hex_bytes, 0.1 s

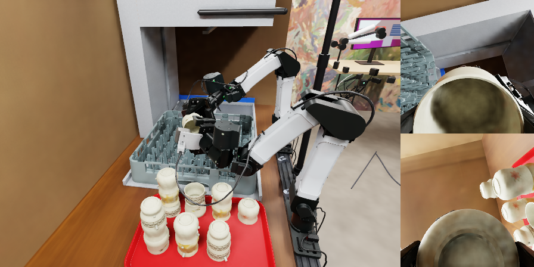R -33 358 715, -53 19 -83, 28 96 4, 73. L -28 359 676, -47 -8 88, 23 -97 3, 68. Camera 624, -1 49 87, 100 2 0

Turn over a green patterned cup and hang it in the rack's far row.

7FA81B8007F67FD817A89800800800800800800A3B
